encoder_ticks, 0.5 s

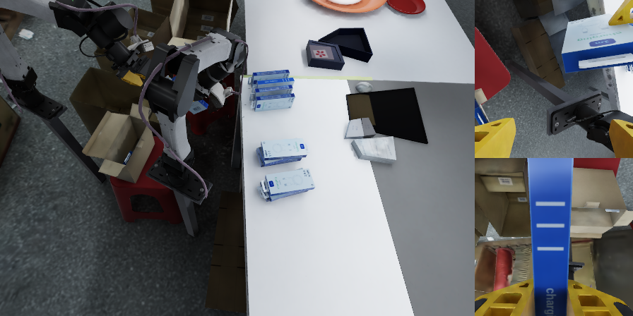R joints -1 93 71 -83 -35 67, 234 -217 156, -19 58 -79, -95 -30 1, 18. L joints -63 96 82 -40 11 -70, 171 -95 200, 10 -60 -80, 3 -80 60, 66. Camera -275 -604 865, 46 17 -87, 47 -88 7
2038,3105,2860,1108,1649,2815,18,1326,3139,2981,1588,2171,1247,66

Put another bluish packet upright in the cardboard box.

2038,3105,2860,1108,1649,2815,13,1335,3181,3060,1605,2127,1107,67
